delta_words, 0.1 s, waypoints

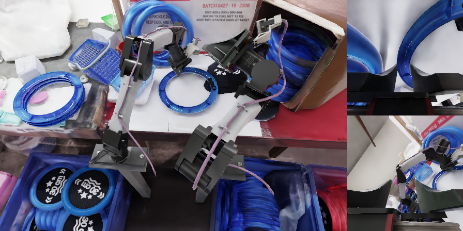R 99 385 470, -68 -13 72, 38 78 50, 71. L -2 740 740, 32 94 12, 40 -2 -91, 38. Camera 762, -2 84 54, 100 3 0

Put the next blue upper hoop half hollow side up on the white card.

R right 0 tipleft 1 close 1 L down 1 away 1 tipaway 0 close 38
